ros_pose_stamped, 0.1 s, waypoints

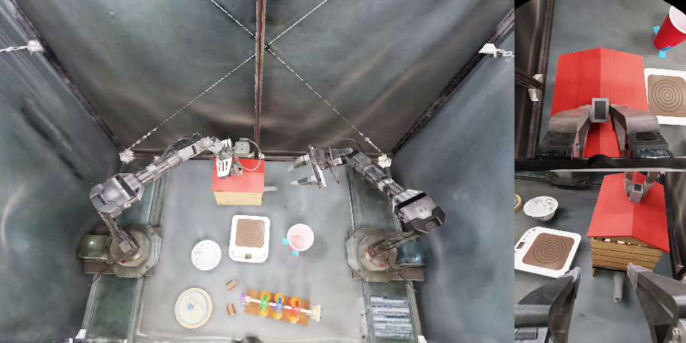R 244 -135 224, -19 89 -41, 98 21 -1, 45. L 275 66 197, -7 -52 -85, -100 -1 8, 20. Camera -226 7 1233, 43 -1 -90, 2 -100 2
right_pose: {position: {x: 0.2437, y: -0.1347, z: 0.2238}, orientation: {x: -0.530, y: -0.650, z: -0.341, w: 0.425}}
right_gripper: {position: 0.0450}
left_pose: {position: {x: 0.2751, y: 0.0655, z: 0.1970}, orientation: {x: 0.689, y: -0.670, z: 0.165, w: 0.219}}
left_gripper: {position: 0.0195}

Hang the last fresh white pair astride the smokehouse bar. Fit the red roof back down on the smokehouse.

right_pose: {position: {x: 0.2437, y: -0.1347, z: 0.2234}, orientation: {x: -0.530, y: -0.652, z: -0.339, w: 0.424}}
right_gripper: {position: 0.0448}
left_pose: {position: {x: 0.2772, y: 0.0646, z: 0.1923}, orientation: {x: 0.691, y: -0.668, z: 0.166, w: 0.219}}
left_gripper: {position: 0.0064}
